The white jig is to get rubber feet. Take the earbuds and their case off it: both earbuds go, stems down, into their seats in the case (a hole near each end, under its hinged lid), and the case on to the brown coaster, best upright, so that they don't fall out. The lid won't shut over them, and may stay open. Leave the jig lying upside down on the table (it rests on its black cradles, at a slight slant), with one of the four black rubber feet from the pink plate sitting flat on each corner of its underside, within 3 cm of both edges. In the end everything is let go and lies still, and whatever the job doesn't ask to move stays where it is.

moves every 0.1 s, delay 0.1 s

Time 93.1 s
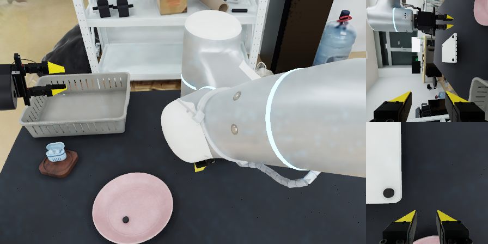C544 R505657367495600499533500406027e561528276 L427612405593518533483598495046e360543271

R467503480500500498500
R466502480
R465502481
R467502481501499499500
R467503481
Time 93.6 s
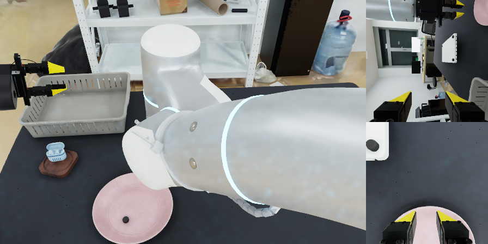C544 R491658358497600499533500405027e553529272 L427612405593518533483598495046e360543271

R466503480501499499500
R467504480
R467505481501499498500
R470505483
R479503489
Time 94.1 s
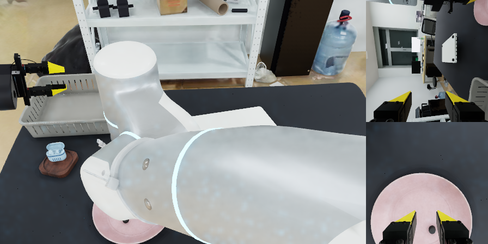C544 R475660349500600500533500405027e544532267 L427612405593518533483598495046e360543271

R485506492
R487509493
R487510492
R489507493
R491505495
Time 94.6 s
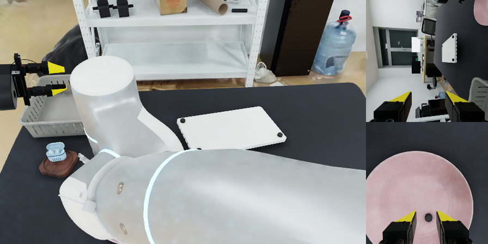C544 R468664345500600500533500406027e539535265 L427612405593518533483598495046e360543271

R492504497
R493503498
R494503498
R494503497
R494503497
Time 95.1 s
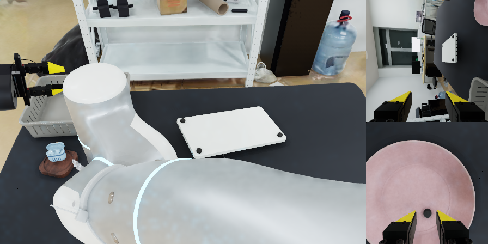C544 R466666343500600500533500406027e537536265 L427612405593518533483598495046e360543271

R494502498
R496501499
R498500500
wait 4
R499505500
R499511499
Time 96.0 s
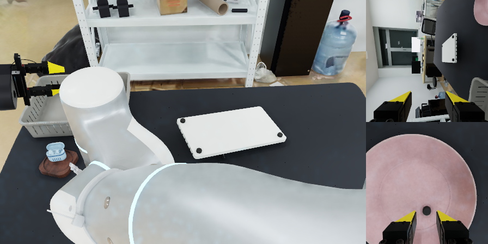C544 R464667343500600500533500406027e536537265 L427612405593518533483598495046e360543271

R500516499
R501517499
R502516499
R502513499
R502508499500500499482
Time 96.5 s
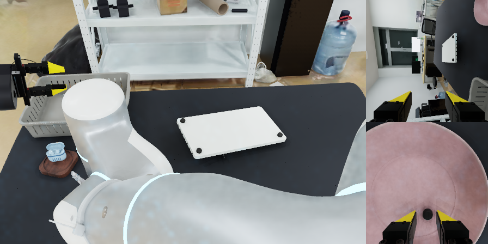C544 R464674343499600501533501406027e534540266 L427612405593518533483598495046e360543271

R502504499500500499482
R502502500500500500492
hold
R502501500500500500495
R502501500500500500495
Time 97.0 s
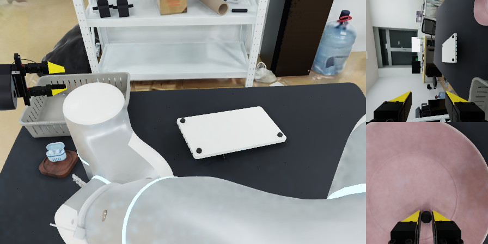C544 R464675343500600501533501406015e534540266 L427612405593518533483598495046e360543271

R507481505499500500505
R512461511
R516450524
R520450529
R523463529
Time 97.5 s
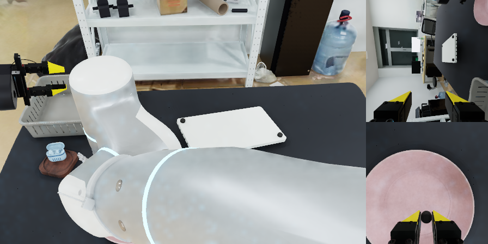C544 R470662347501600499534499406015e540535267 L427612405593518533483598495046e360543271

R522473529
R520481524
R522488525
R524494527
R526498528500501502500
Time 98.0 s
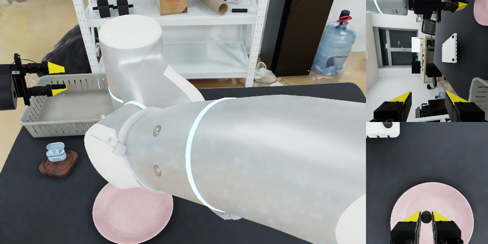C544 R482652360500600500534500406015e549531271 L427612405593518533483598495046e360543271

R527500528
R528501528
R528502528500500501500
R527501529
R527500530500501502500
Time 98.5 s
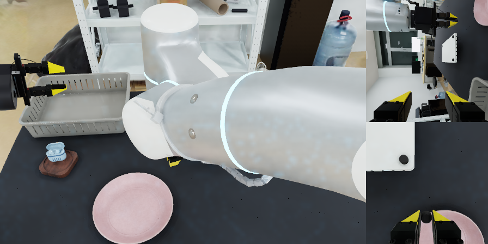C544 R494653371498600499535500406015e555531278 L427612405593518533483598495046e360543271

R527500530
R528501530
R527501529500501502500
R527501529
R528500530
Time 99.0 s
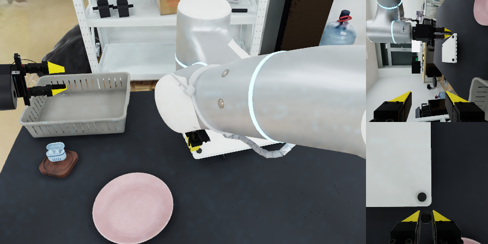C544 R509655385495600498534500406015e562534287 L427612405593518533483598495046e360543271

R527500530500501502500
R527500530
R529501531
R528501530500500501500
R527501530
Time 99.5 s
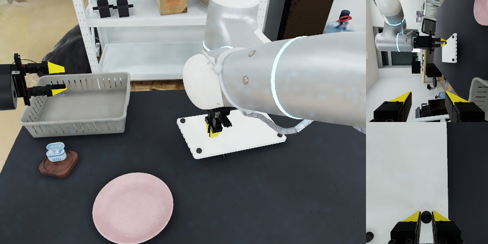C544 R522656398494600497535499406015e569538295 L427612405593518533483598495046e360543271

R527500531501501502500
R527500530
R529500530500501502500
R528500530
R528500531
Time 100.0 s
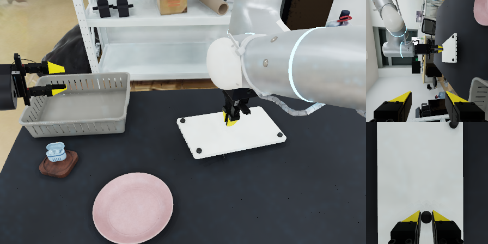C544 R536657411491600496535499406015e576545303 L427612405593518533483598495046e360543271

R527500531501500501500
R527501530
R527501530500501502500
R526501530
R527501532
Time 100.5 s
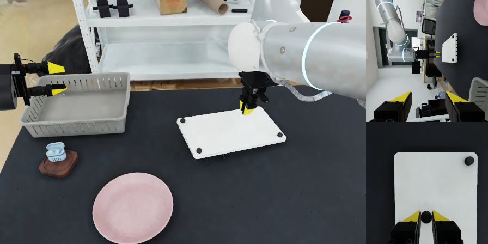C544 R548658422489599495535499406015e581552310 L427612405593518533483598495046e360543271

R525501530501500501500
R522501527
R516500521
R511504516501500501500
R507508512
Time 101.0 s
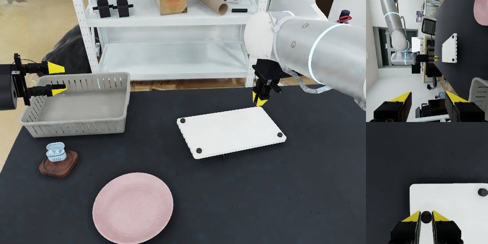C544 R559660433488599495535500406015e585562317 L427612405593518533483598495046e360543271

R507510509
R505509507
R504506507
R503504506
R503503505
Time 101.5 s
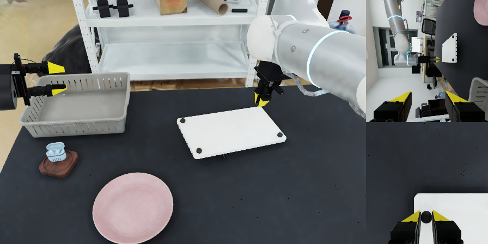C544 R561664437487599495535500406015e586568320 L427612405593518533483598495046e360543271

R503503505
R503504505
R504504505
R503502503
R501500502
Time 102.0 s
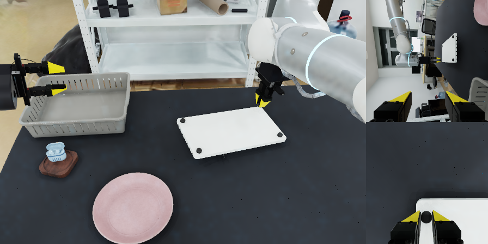C544 R563666438487599495535500406015e586570321 L427612405593518533483598495046e360543271

R500499502
R500499502
R500499502
hold
hold
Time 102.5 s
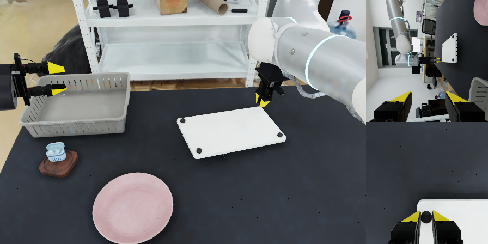C544 R563666439488599496535500406015e586571321 L427612405593518533483598495046e360543271

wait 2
R500506499
R500512499
R500514498
R500513497
R500507499500501501514
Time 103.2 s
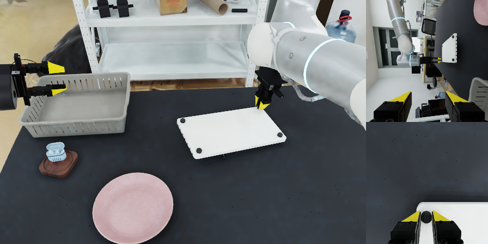C544 R563669439488599496535500406015e586572322 L427612405593518533483598495046e360543271

R500503499500501501513
R500501499499500500508
hold
hold
hold
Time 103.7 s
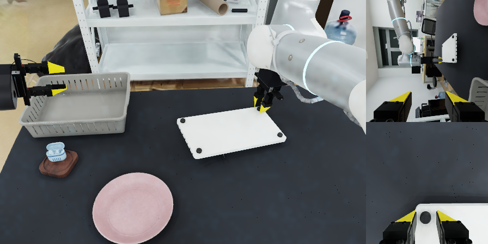C544 R563671438487599495535500406027e586572322 L427612405593518533483598495046e360543271

R505482500
R509465499
R516454499
R520453498
R523457494
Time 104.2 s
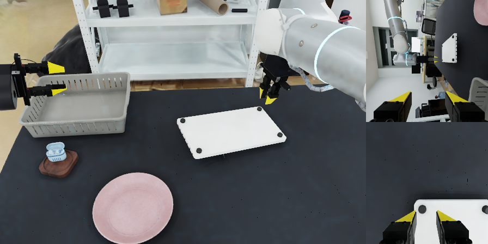C544 R567659437487599495535500406027e589566320 L427612405593518533483598495046e360543271

R523459493
R522458493
R522457494
R514473497
R506490500
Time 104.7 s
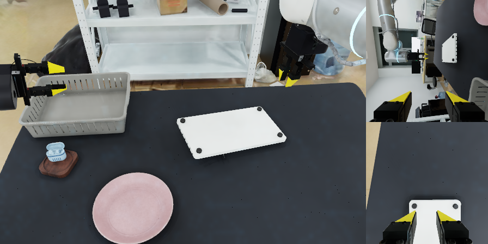C544 R577639434487599495535500406027e595556315 L427612405593518533483598495046e360543271

hold
hold
hold
hold
hold
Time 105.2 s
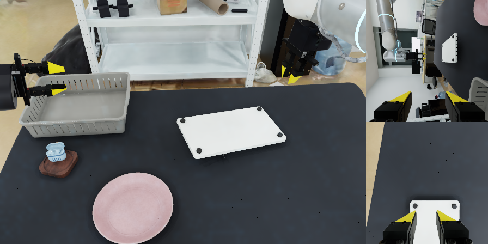C544 R578638434487599495535500406027e596555314 L427612405593518533483598495046e360543271

hold
hold
hold
hold
hold
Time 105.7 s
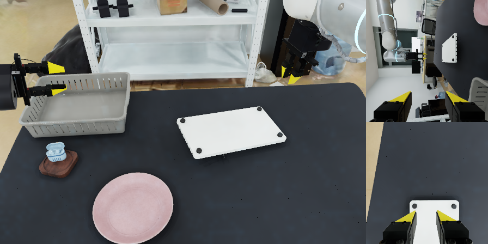C544 R578638434487599495535500406027e596555314 L427612405593518533483598495046e360543271

hold
hold
hold
hold
hold
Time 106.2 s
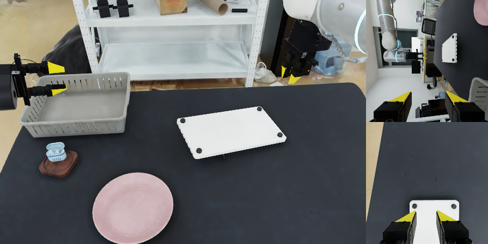C544 R578638434487599495535500406027e596555314 L427612405593518533483598495046e360543271

done
